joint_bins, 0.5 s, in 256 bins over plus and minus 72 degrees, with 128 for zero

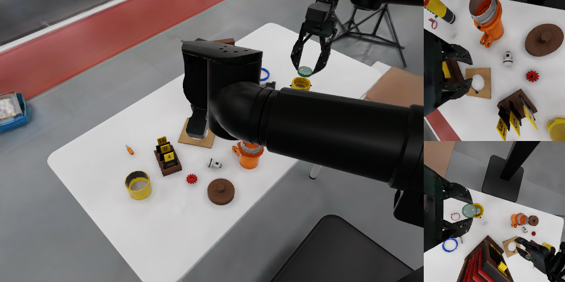R joints -51 -58 54 -113 6 33 86, 416 -210 201, -8 26 -96, 96 26 -1, 45. L joints 95 162 73 -63 -108 -50 17, 549 75 56, 14 -22 -97, 85 53 0, 45. Camera 73 535 789, 45 -44 -77, -70 -71 0

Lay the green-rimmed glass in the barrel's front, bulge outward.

125 130 135 126 127 134 124 0 128 128 128 128 128 128 128 119
